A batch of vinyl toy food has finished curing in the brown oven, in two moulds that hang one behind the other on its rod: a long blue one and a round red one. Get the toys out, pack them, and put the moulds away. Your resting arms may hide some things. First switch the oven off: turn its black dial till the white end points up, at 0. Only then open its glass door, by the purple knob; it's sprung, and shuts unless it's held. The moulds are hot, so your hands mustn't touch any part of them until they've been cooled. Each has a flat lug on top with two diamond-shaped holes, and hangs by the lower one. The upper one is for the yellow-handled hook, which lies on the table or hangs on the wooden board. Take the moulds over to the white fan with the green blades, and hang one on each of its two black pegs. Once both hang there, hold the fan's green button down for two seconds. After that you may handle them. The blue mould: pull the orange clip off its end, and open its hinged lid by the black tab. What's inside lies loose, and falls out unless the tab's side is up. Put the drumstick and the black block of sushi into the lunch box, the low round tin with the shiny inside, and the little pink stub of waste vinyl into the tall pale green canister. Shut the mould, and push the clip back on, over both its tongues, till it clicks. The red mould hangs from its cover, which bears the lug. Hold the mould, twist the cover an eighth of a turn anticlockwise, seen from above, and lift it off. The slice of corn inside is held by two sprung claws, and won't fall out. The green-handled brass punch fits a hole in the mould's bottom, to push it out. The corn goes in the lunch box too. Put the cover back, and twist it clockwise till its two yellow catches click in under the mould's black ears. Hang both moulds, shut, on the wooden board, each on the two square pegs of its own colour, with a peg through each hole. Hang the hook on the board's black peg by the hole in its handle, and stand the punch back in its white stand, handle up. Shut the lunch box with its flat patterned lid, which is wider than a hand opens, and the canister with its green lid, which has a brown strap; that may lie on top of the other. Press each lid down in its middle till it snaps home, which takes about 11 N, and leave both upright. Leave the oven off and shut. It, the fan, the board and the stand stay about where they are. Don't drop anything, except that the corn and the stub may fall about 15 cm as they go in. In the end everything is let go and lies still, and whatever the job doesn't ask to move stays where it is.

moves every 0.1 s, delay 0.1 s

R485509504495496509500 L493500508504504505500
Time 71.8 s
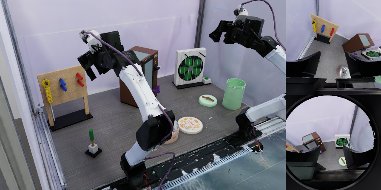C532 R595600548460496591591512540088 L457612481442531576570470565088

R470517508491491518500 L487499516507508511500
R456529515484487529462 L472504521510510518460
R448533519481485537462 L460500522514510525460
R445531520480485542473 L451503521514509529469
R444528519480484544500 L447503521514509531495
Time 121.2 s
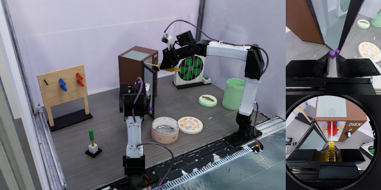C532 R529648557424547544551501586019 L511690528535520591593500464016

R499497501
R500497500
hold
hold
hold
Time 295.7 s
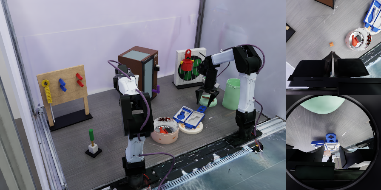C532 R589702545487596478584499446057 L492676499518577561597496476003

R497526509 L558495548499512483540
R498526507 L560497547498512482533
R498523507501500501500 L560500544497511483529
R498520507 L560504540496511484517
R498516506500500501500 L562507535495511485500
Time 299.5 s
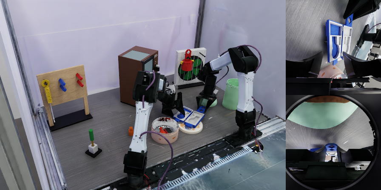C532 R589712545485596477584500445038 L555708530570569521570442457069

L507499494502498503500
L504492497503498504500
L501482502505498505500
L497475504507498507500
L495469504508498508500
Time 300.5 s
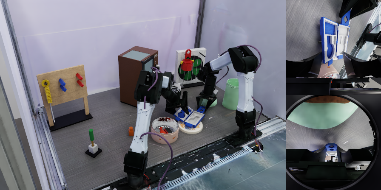C532 R589712545485596477584500445038 L559704527562575522575450457069

L503468502514498513500
L503473498517498519500
L504478495520498525500
L510476494521498524500
L516474493521498522500
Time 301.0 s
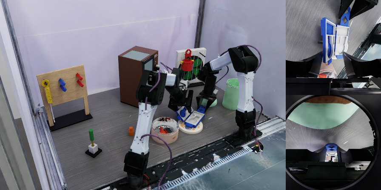C532 R589712545485596477584500446038 L561699526547582533583472453069

L519482492517499517500
L520489492514498514500
L518492494512497511500
L516493496512496509500
L515500493509497507500
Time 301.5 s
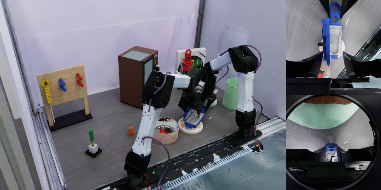C532 R589712545485596477584500446038 L571697520532584544584496446069

L514507491506497506500
L512512493505497503500
L508516496504497502500
L501515501503496502500
L497512504503496502500
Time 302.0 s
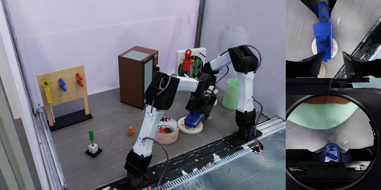C532 R589712545485596477583500445038 L579699514532583545583499444069

L494508506503495503500
L493506506504496503500
L492506506504496503500
L493506506504496503500
L493505505503497502500
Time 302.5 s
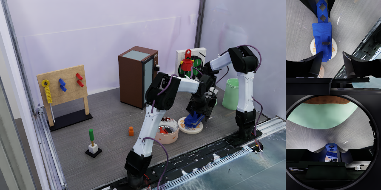C532 R589712545485596477583499445038 L579700514531583546583500445069

L495503504502497502500
L497501502
hold
hold
hold
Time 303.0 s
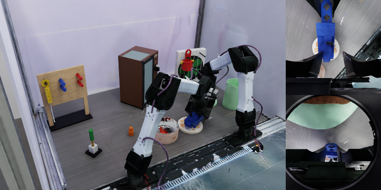C532 R589712545485596477583499445038 L578701516527583549585503447069

L504504497499501499500
L507509496499502499500
L508514494499503498500
L508517493498503498500
L505518493497503499500
L501520490495503501500
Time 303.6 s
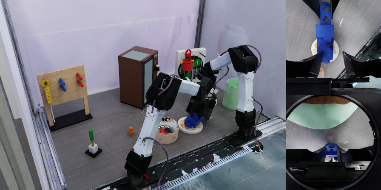C532 R589712546485596477583500445038 L579702516528581552585504448069

L503515490494503500500
L505511491494504499500
L501500489493503500500
L497490487492503501500
L491479486490503502500
L484467485488503503500
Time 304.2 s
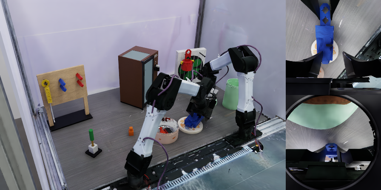C532 R589712546485596477584500445038 L579702516528581551585503447069

L472460482486502502468
L460457477484502502468
L439459470480500502477
L427456465478500501500
L424451464479500500500
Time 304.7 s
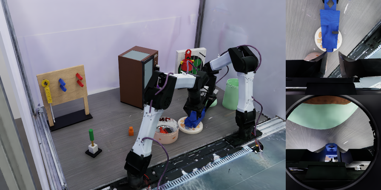C532 R589712546485596477584500445038 L567695510523591535586498449038

L424451462479500500500
L427455461479500500500
L429458461479500500500
L430468467479498501500
L431476471480496502500
